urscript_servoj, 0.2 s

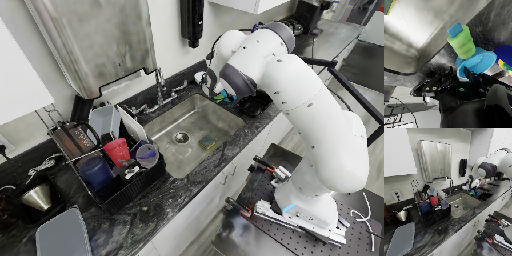R joints 9 51 -44 -106 8 145 111, 505 -409 43, -22 -42 -88, 65 -74 19, 39. Camera 123 495 782, 41 -54 -73, -80 -60 0
servoj([0.1600, 0.8903, -0.7601, -1.8541, 0.1313, 2.5282, 1.9341])
rq_move(141)

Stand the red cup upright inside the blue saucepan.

servoj([0.1961, 0.8502, -0.7818, -1.8692, 0.1153, 2.4986, 1.9396])
rq_move(139)
